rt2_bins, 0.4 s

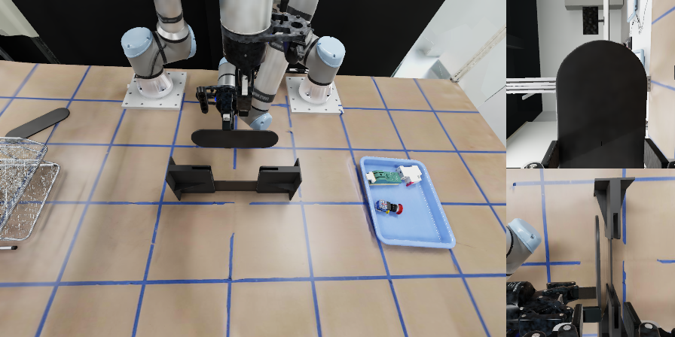R 463 26 372, -1 0 -100, 100 0 -1, 40. L 461 -17 248, 100 1 0, 0 1 -100, 77. Camera 818 20 709, -50 6 -87, 2 100 6

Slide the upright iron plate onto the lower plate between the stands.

0 128 129 90 128 127 129 138 128 128 128 128 128 128 149
